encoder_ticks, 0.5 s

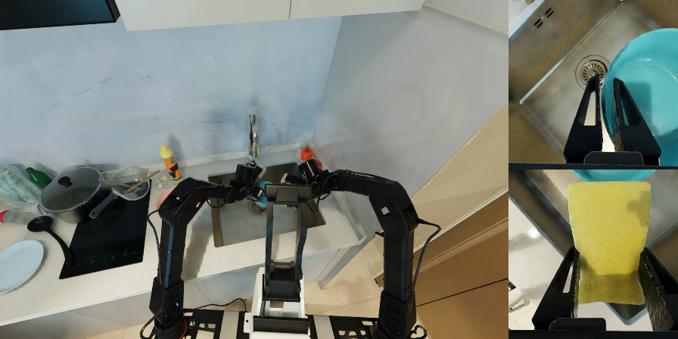R joints 39 103 -92 32 -1 -32, 375 -62 145, 23 43 -87, 90 -44 2, 42. L joints -36 106 -74 -12 15 16, 463 82 119, 67 -32 -67, -52 -84 -12, 6. Camera -98 63 883, 65 4 -76, 5 -100 -1
2490,3220,996,2416,2037,1689,42,1641,3250,1210,1911,2222,2227,6

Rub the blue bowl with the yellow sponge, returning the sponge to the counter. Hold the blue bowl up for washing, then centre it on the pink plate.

2501,3266,941,2413,2027,1694,0,1641,3251,1208,1911,2223,2228,0
